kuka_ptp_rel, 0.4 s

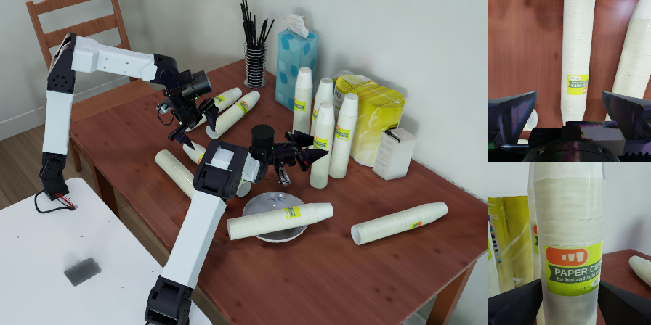R joints 26 148 101 49 54 178, 615 -131 135, 90 -44 0, -44 -90 0, 47. L joints -30 106 88 -52 -4 -122, 380 110 135, 32 -10 -94, -95 -10 -31, 79. Camera -237 -854 988, 48 60 -64, 78 -62 0

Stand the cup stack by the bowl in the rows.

R: PTP_REL {A1 -0.09, A2 -0.15, A3 0.12, A4 0.14, A5 0.10, A6 -0.10}
R: GRIP(33.1)
L: GRIP(80.0)
